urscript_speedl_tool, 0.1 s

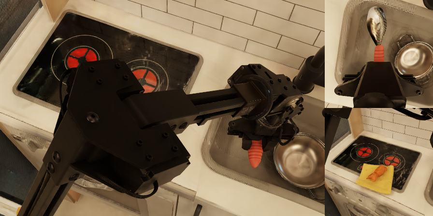R 147 593 234, 1 100 0, 100 -1 -10, 22. Camera 666, 0 90 44, 100 0 0

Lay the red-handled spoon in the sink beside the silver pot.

speedl(in_tool([0.018, 0.016, 0.068, 0.01, -0.02, -0.02]), a=5)
rq_move(233)
